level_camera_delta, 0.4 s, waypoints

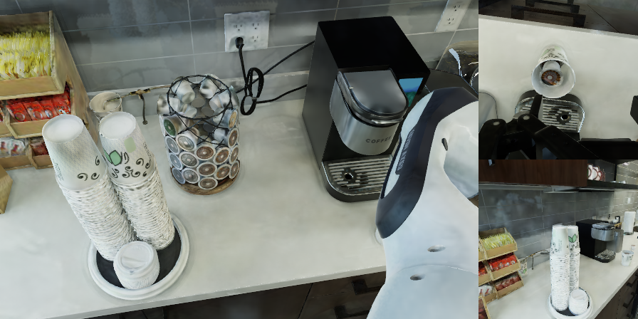R 356 606 377, -5 98 20, -96 0 -27, 88. Camera 865, 0 78 63, 100 0 0

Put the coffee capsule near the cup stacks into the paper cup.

R501500501500503500500
